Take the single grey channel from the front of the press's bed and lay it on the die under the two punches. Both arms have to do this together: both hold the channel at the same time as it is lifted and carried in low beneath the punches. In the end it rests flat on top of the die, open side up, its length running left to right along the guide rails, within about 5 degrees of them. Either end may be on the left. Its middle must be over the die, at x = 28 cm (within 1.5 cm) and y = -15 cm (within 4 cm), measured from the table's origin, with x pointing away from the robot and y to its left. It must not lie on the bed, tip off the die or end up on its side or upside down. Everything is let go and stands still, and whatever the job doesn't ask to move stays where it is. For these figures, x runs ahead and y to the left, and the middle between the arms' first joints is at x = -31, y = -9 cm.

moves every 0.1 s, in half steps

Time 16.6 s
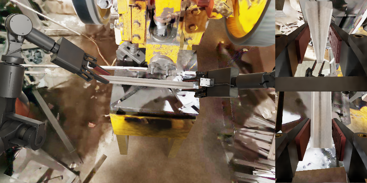C560 R544708377446574540508457590030e649667289 L467703381569573495507500600028e399677317

R527500510498500498490 L525506508500498498490
R527502512 L525508510
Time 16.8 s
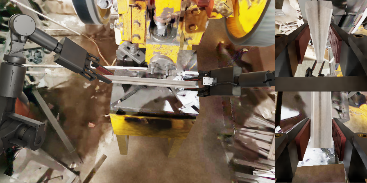C560 R547708378446575539507458590030e651665289 L471704382569572495506500600028e399677317

R525502512500500498490 L525508510
R525504512 L525508512500500498490
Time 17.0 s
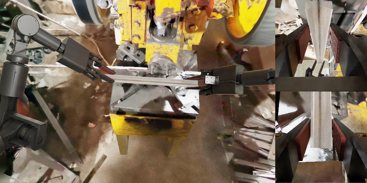C560 R549709379447575539507457590030e652665289 L472704383570572496506500600028e399676317

R525506512500500498490 L523510513e488496507
R523506513 L521512515500500496490e485496509
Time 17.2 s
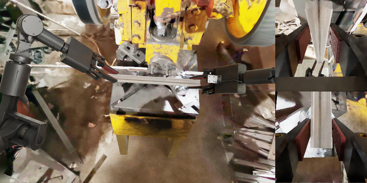C560 R552709381447575539507457590030e653664288 L476706385570571496506500600028e399676318

R521506513498500498490 L519512515
R519506515498502498490 L519512517
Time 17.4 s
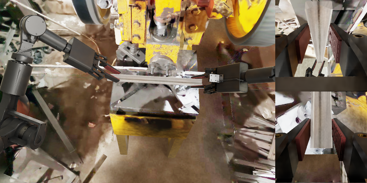C560 R554710382447576539506458590030e653663289 L477707386571570495506500600028e398676319

R519506517 L519510519
R511504521 L513506521
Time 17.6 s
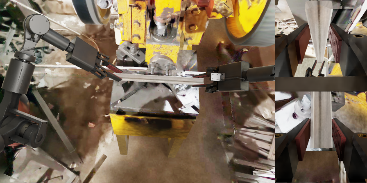C560 R556711383448576539506458591030e654663289 L479708388571570495507500600028e399675320

R506504526 L508502526e487484521
R502510524 L504508524e485486519
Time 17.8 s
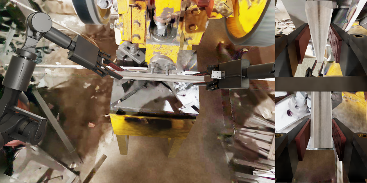C560 R557711387449576539506458590030e653663290 L480708391571570495507500600028e398673322

R501516522 L499516522
R501522516 L499522514
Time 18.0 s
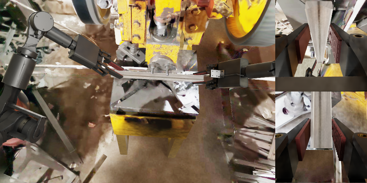C560 R557713388448576539506458591030e652663291 L480710392571570495507500600028e398672323

R501524508 L501524510
R500516504 L500516504
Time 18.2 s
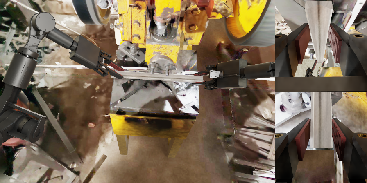C560 R557715389448576539506458591030e651664291 L480713393571570495507500600028e398672323

R500514504 L500514504
R501516508 L501518508
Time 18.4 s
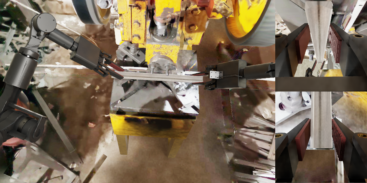C560 R557717390448576539506458591030e651664291 L481714394571570495507500600028e398672323

R499516508 L501516508
R499514508 L499512508
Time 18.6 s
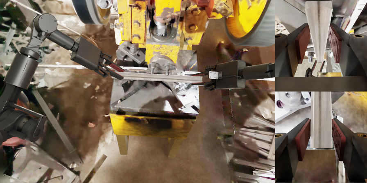C560 R557719390449576539506458591030e650665291 L480716394571570495507500600028e398672324

R501512510 L501510510
R501510512e501494508 L501510512
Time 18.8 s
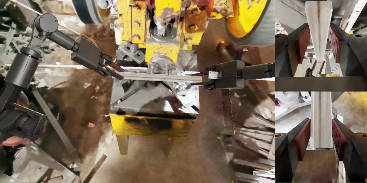C560 R557719391448576539506458591030e650665291 L480717395571570495507500600028e398672324

R501508510 L501508510e489492511
R500504506 L500504506e488494507
